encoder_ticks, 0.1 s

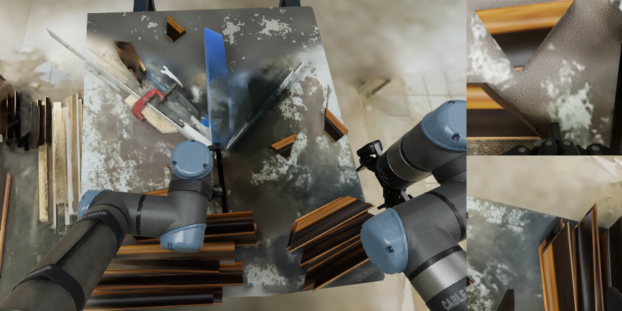R joints -72 -72 -126 -72 90 91, 366 -299 193, 0 0 -100, -95 -30 0, 87. L joints -100 -103 -129 -38 90 -16, 407 78 16, 0 0 -100, 10 -99 0, 0. Camera 171 52 939, 36 -8 -93, -8 -100 5
1233,1227,613,1231,3072,3082,87,916,875,577,1616,3069,1870,0

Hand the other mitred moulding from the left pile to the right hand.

1233,1227,613,1231,3072,3082,88,961,894,549,1625,3070,1915,0
